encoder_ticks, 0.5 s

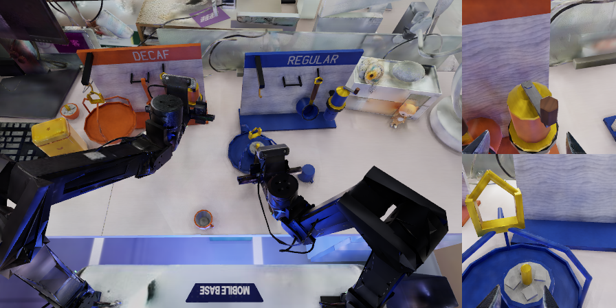R joints 40 108 26 67 28 8, 360 -102 65, 95 19 -25, 19 -98 -2, 28. L joints -30 102 58 27 -21 -4, 474 100 157, 93 -14 -33, -15 -99 -1, 55. Camera 0 -5 716, 48 -2 -88, 1 -100 2
2498,3275,2345,2808,2366,2143,28,1709,3212,2708,2351,1812,2005,55

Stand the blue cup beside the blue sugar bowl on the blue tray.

2535,3010,2247,2505,2468,2264,45,1709,3212,2708,2351,1812,2005,56
